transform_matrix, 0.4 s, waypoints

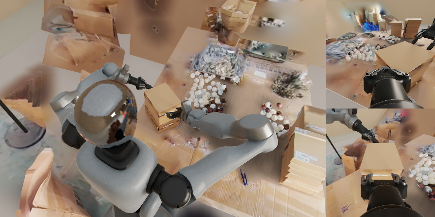R 500 85 211, 37 69 -63, 88 -48 -1, 71. L 595 279 210, 45 -74 -50, -86 -51 -3, 0. Camera -228 -316 1273, 53 33 -78, 53 -85 0
right matrix: 0.307 0.878 0.368 0.500 0.545 -0.479 0.688 0.085 0.780 -0.010 -0.626 0.211; gripper: 0.071
left matrix: 0.228 -0.863 0.452 0.595 -0.442 -0.505 -0.741 0.279 0.867 -0.031 -0.497 0.210; gripper: 0.000

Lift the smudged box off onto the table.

right matrix: 0.299 0.880 0.370 0.500 0.538 -0.475 0.697 0.090 0.788 -0.009 -0.615 0.225; gripper: 0.070
left matrix: 0.221 -0.874 0.433 0.590 -0.438 -0.486 -0.756 0.270 0.871 -0.023 -0.490 0.219
